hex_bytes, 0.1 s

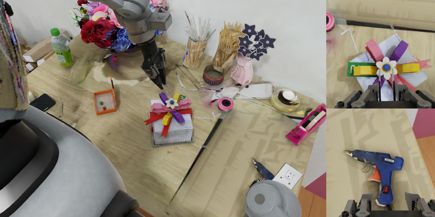R 305 745 236, 35 87 35, 72 -1 -70, 46. L -1 608 543, 28 95 -12, -42 1 -91, 24. Camera 848, 0 81 59, 100 0 0

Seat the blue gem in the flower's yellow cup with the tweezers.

80080080080080080088B7B680A7F081A8357FDC4C
